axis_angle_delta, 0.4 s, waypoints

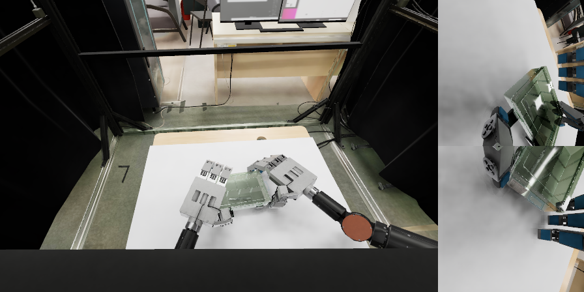R 459 -186 26, -4 3 -100, -100 -6 4, 100, tips -98 -40 148, -152 -185 137, -110 -184 140, -63 -171 138. L 403 2 59, 18 4 -98, 97 18 18, 136, tips -102 39 147, -152 198 132, -123 215 130, -92 229 130. Base. Head 0 50. Camera 129 -1 701, 64 1 -77, 0 -100 -1

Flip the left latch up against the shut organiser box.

right position: 0.0 0.0 0.1; rotation: -0.96 -0.29 0.01 2.3; gripper: 9.5; thumb: 0.0 0.0 0.0; index: 0.0 0.0 0.0; middle: 0.0 0.0 0.0
left position: 0.0 0.1 0.0; gripper: 13.9; thumb: 0.0 0.0 0.0; index: 0.0 0.1 0.0; middle: 0.0 0.0 0.0; ring: 0.0 0.0 0.0
base: 0.0 0.0 0.0
